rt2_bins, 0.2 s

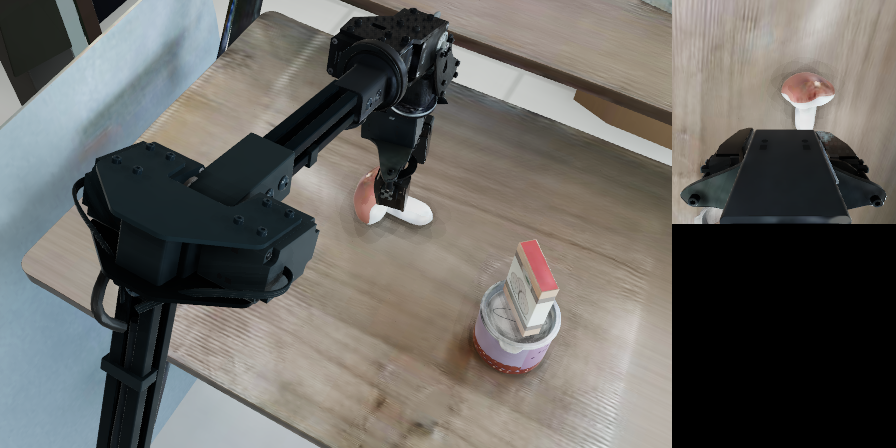R 409 -9 100, 0 0 -100, 99 15 0, 50. Camera 2 -165 625, 51 28 -81, 48 -88 0

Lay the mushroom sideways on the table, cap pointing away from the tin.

0 128 128 128 128 128 128 0
